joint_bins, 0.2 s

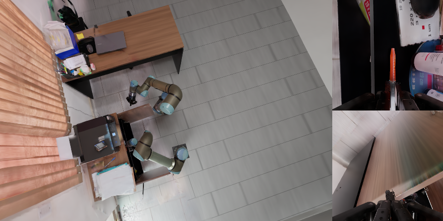R joints 41 -106 141 -122 -57 -97, 402 -334 4, 37 41 -83, -74 67 0, 0. L joints 49 -33 112 -193 -69 51, 619 72 -292, 52 3 -85, 85 4 52, 10. Camera 129 156 1727, -5 -19 -98, -97 25 0

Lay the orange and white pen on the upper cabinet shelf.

128 128 128 128 128 128 0 129 130 125 128 128 129 1
